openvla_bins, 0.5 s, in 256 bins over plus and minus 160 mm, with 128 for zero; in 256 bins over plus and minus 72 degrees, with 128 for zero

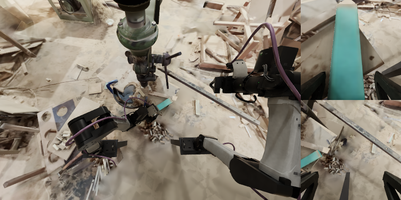R 334 -73 476, -3 -16 99, 100 -5 2, 90. L 30 79 735, 69 -21 70, 52 82 -26, 66. Camera 731, 1 -35 -94

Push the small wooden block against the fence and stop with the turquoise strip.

128 128 128 128 128 128 141 128 130 128 128 129 129 73
